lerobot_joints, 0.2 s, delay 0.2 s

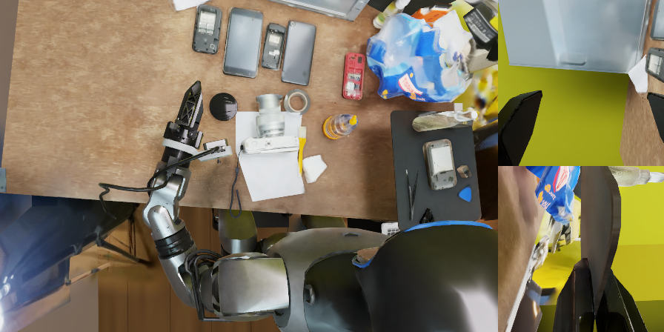R joints 64 -12 -5 -14 -72 -18 -60, 55 -247 123, 98 -17 3, -3 -1 100, 2. L joints 8 23 29 -17 57 -38 -6, 278 203 147, 95 -31 -1, -2 -1 -100, 81. Camera 145 189 704, 1 -13 -99, -1 -99 13
{"right_j1.pos": 64.1, "right_j2.pos": -11.9, "right_j3.pos": -5.3, "right_j4.pos": -14.2, "right_j5.pos": -72.3, "right_j6.pos": -17.6, "right_j7.pos": -60.5, "right_grip.pos": 2, "left_j1.pos": 8.3, "left_j2.pos": 22.7, "left_j3.pos": 29.1, "left_j4.pos": -17.1, "left_j5.pos": 57.0, "left_j6.pos": -38.4, "left_j7.pos": -5.7, "left_grip.pos": 99}

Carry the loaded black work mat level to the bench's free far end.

{"right_j1.pos": 50.3, "right_j2.pos": -5.5, "right_j3.pos": -2.2, "right_j4.pos": 19.7, "right_j5.pos": -77.2, "right_j6.pos": -13.7, "right_j7.pos": -77.6, "right_grip.pos": 0, "left_j1.pos": 8.3, "left_j2.pos": 22.7, "left_j3.pos": 29.1, "left_j4.pos": -17.1, "left_j5.pos": 57.0, "left_j6.pos": -38.4, "left_j7.pos": -5.7, "left_grip.pos": 100}
